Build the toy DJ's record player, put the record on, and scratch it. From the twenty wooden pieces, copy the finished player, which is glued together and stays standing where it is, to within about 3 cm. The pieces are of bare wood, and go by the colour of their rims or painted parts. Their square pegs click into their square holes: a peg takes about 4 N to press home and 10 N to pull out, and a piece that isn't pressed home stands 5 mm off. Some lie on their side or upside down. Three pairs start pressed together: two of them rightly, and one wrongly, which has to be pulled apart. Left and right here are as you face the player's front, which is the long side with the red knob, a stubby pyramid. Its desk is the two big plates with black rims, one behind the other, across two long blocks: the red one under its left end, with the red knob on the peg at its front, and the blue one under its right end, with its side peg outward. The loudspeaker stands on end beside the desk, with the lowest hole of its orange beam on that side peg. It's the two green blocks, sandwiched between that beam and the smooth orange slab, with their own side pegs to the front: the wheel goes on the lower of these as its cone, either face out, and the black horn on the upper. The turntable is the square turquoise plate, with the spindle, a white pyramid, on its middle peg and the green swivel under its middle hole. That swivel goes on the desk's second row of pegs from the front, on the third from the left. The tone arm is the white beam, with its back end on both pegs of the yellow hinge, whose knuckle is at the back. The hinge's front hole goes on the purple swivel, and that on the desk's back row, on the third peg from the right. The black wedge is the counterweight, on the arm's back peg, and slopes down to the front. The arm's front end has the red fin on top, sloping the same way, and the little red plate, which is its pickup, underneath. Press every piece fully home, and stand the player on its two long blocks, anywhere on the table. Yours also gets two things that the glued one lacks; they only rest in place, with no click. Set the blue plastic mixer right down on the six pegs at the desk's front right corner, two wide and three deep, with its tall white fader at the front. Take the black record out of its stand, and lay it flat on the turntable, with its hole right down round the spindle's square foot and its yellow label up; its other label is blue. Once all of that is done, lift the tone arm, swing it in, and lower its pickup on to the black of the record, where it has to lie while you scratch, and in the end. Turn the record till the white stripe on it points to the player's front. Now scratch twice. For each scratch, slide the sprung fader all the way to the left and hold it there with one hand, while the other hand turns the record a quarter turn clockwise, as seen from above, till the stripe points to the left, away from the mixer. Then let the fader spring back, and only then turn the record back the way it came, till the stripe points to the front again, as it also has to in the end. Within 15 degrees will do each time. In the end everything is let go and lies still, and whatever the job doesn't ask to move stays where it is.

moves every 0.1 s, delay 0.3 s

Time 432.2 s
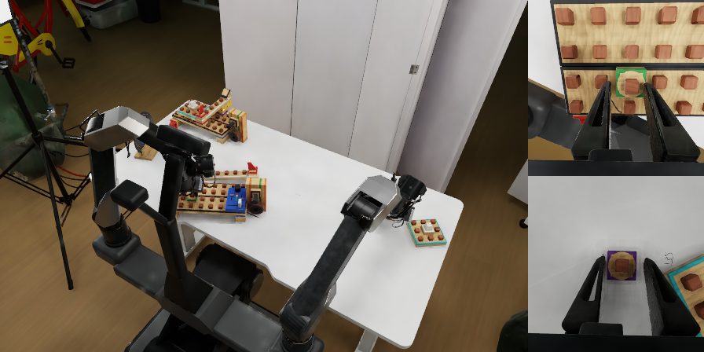C544 R605754474525577559592500461036 L440740482501594534600502493034

L501490499
L501490499
L501490499
L502491499
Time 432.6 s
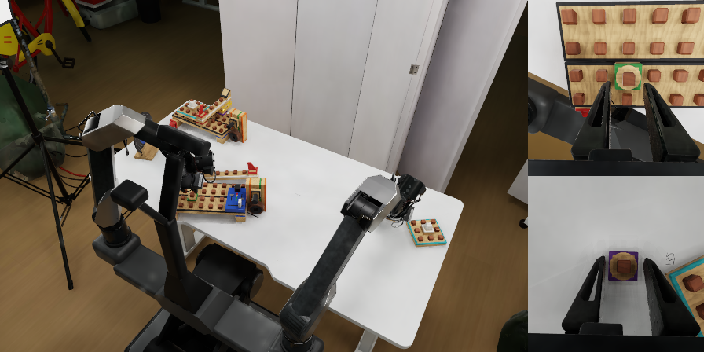C544 R605754474525577559592500461036 L440737481501594534600501493034

L501493499
L501496499
L501497500
L501498500
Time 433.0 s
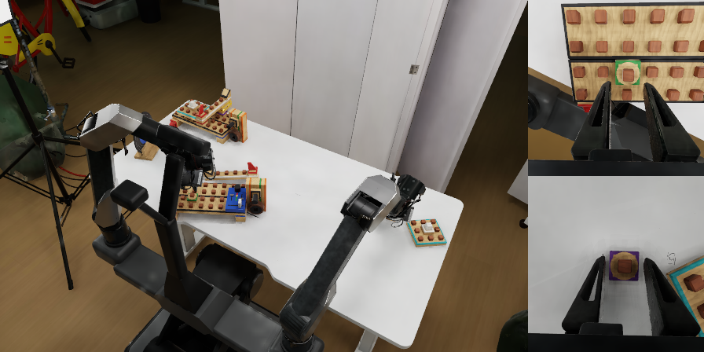C544 R605754474525577559592500461036 L440734481501594534600501493034

hold
hold
hold
R500500500500501500464
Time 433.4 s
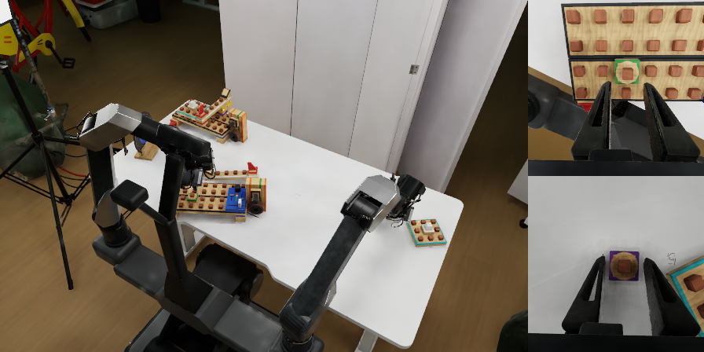C544 R605754474525577559592500461036 L440734481501594534600501493034

R500500500500501500464
R500500500500500500478
R500500500500500500488
R500500500500500500488
R500500500500500500488
